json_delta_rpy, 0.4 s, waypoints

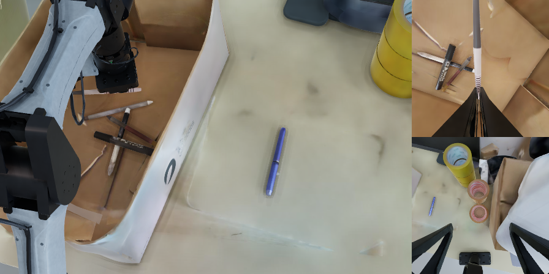R 274 -352 310, 50 1 -87, 0 -100 -1, 98. L 449 261 90, 1 10 -99, 97 25 4, 7. Camera 0 -1 855, 41 12 -90, 5 -99 -11

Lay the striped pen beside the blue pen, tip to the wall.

{"right": {"position": {"x": -0.1, "y": 0.0, "z": 0.1}}, "left": {"position": {"x": -8.9, "y": 1.7, "z": 22.2}, "rotation": {"roll": -0.2, "pitch": -0.4, "yaw": 0.0}, "grip": 0.00}}
